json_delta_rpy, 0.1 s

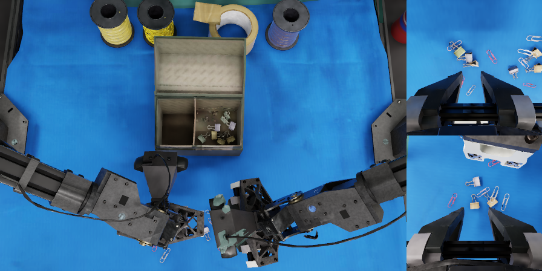R -172 -60 47, -13 45 -88, 98 19 -4, 33. L -166 69 45, 1 -2 -100, -1 -100 2, 27. Camera -159 11 781, 23 -2 -97, 1 -100 2

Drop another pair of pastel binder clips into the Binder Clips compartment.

{"right": {"position": {"x": -0.8, "y": 0.3, "z": -2.6}, "rotation": {"roll": 0.3, "pitch": -0.4, "yaw": 1.4}}, "left": {"position": {"x": -0.4, "y": 0.2, "z": -2.9}, "rotation": {"roll": 0.3, "pitch": -0.1, "yaw": 3.3}, "grip": 0.45}}
